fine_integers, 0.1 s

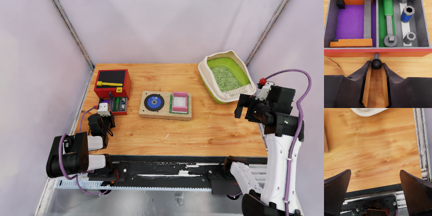R 211 -348 256, 69 -12 -71, -17 -98 0, 86. L 298 341 30, 91 4 -42, 5 -100 1, 20. Camera -115 11 854, 50 2 -86, 2 -100 -2
21113,-34822,25631,28378,-2469,11598,8625,29825,34093,3025,-26320,-715,-16796,1970

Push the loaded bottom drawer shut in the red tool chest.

21101,-34823,25640,28369,-2450,11608,8699,29960,34169,3303,-26144,-699,-17006,0
